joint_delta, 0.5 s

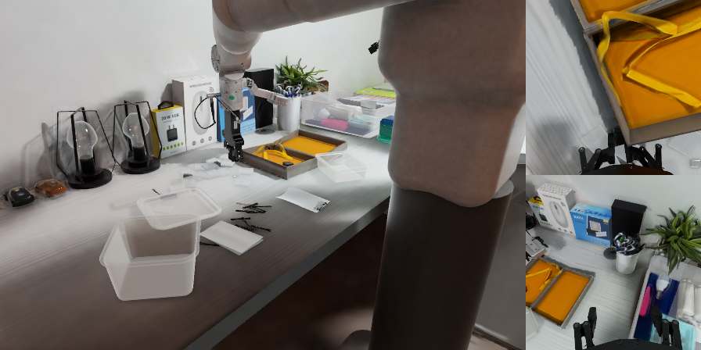R joints -20 40 55 -119 11 56 71, 366 -434 280, 77 30 -56, 39 -92 4, 70. L joints -81 -11 114 -29 -24 18 -64, 537 -36 16, 8 -7 -99, -94 34 -10, 12. Camera -161 605 361, 62 -68 -39, -73 -68 0

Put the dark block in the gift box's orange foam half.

L426559478358475591487488
